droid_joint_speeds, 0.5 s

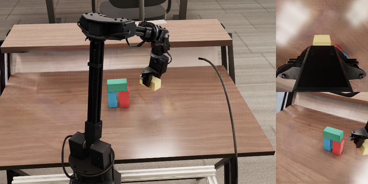R joints -31 11 12 12 65 99, 303 -149 97, 11 13 -99, -70 71 2, 28. Camera -522 -89 607, 83 -2 -55, -3 -100 0

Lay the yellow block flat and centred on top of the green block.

[0.30, -0.15, -0.03, -0.03, 0.24, -0.36, 1.00]
